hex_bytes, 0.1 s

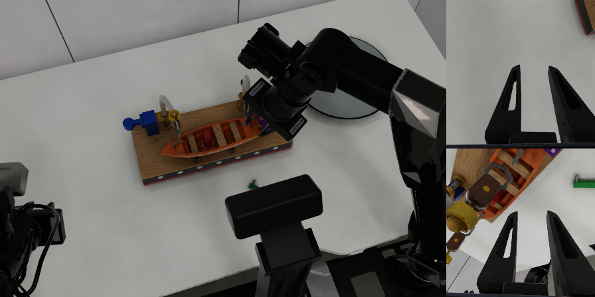R 61 753 424, -34 94 7, 73 31 -61, 28. L -286 717 259, -3 71 70, 100 0 5, 29. Camera 902, 0 89 45, 100 0 0

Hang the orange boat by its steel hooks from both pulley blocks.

7E87FD8267FB874749B3E800800800800800800B36
